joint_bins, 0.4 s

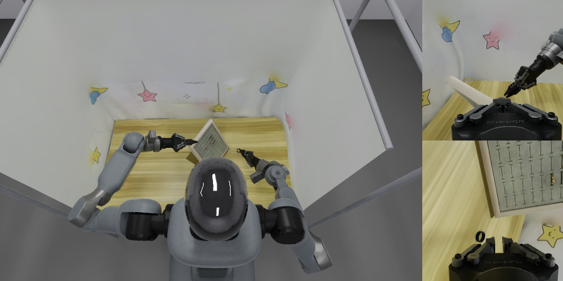R joints -83 60 21 115 -68 17 -35, 453 -151 66, 70 45 -55, 44 34 83, 12. L joints 60 -37 -12 -100 -37 9 58, 436 85 212, 20 -93 -30, -98 -20 -2, 0. Camera -153 9 1331, 47 0 -88, 0 -100 0

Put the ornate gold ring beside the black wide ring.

151 139 97 150 113 128 104 34 128 128 128 128 128 128 128 0
